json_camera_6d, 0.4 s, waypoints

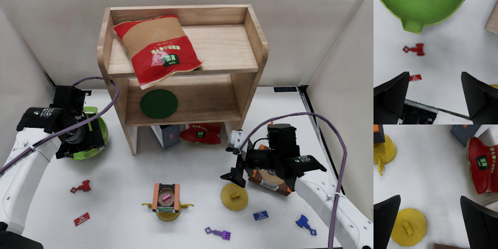R 123 120 731, -85 4 53, 25 -85 46, 88. L -312 76 711, -22 19 96, 93 -25 27, 76. Camera 831, 2 -56 -83
{"right": {"position": [0.123, 0.120, 0.731], "rotation": [-0.465, -0.525, -0.713, 0.252, -0.850, 0.462], "gripper": 0.088}, "left": {"position": [-0.312, 0.076, 0.711], "rotation": [-0.286, -0.950, 0.123, 0.932, -0.246, 0.268], "gripper": 0.076}}

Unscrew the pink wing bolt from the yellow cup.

{"right": {"position": [0.294, 0.093, 0.808], "rotation": [-0.631, -0.613, -0.476, 0.374, -0.777, 0.506], "gripper": 0.089}, "left": {"position": [-0.217, 0.158, 0.656], "rotation": [0.145, -0.931, 0.334, 0.986, 0.163, 0.025], "gripper": 0.077}}
